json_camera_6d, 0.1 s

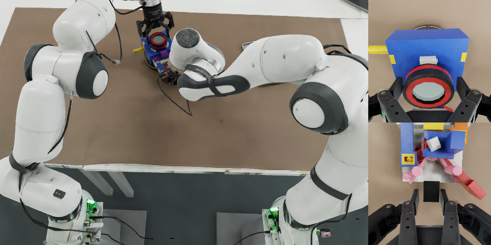R -36 -171 1162, -14 22 96, 90 -38 22, 37. L -107 -343 1188, 10 64 76, 92 -35 18, 84. Camera 1031, 2 -44 -90
{"right": {"position": [-0.036, -0.171, 1.162], "rotation": [-0.417, -0.897, 0.147, 0.898, -0.382, 0.217], "gripper": 0.037}, "left": {"position": [-0.107, -0.343, 1.188], "rotation": [-0.376, -0.686, 0.623, 0.922, -0.346, 0.175], "gripper": 0.084}}

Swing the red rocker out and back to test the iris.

{"right": {"position": [-0.034, -0.172, 1.159], "rotation": [-0.417, -0.897, 0.148, 0.899, -0.383, 0.212], "gripper": 0.037}, "left": {"position": [-0.108, -0.346, 1.185], "rotation": [-0.376, -0.685, 0.624, 0.922, -0.344, 0.178], "gripper": 0.083}}
